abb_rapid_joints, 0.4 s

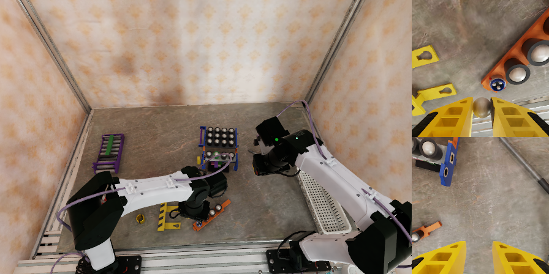R joints 23 75 67 -64 5 14, 257 -209 181, 30 4 -95, 15 -99 1, 24. L joints -58 103 70 -59 1 -44, 143 32 65, -2 3 -100, -31 -95 -2, 17. Camera -119 16 833, 62 -4 -78, -5 -100 2
T_ROB_R: MoveAbsJ [22.9,75.3,66.8,-64.4,4.8,14.1], vmax, fine, tool0;
T_ROB_R: g_MoveTo 24.4;
T_ROB_L: MoveAbsJ [-58.5,102.7,70.1,-59.5,0.7,-43.5], vmax, fine, tool0;
T_ROB_L: g_MoveTo 16.8;

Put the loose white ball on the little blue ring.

T_ROB_R: g_MoveTo 24.2;
T_ROB_L: MoveAbsJ [-61.9,103.9,69.4,-55.5,0.4,-40.7], vmax, fine, tool0;
T_ROB_L: g_MoveTo 0.0;
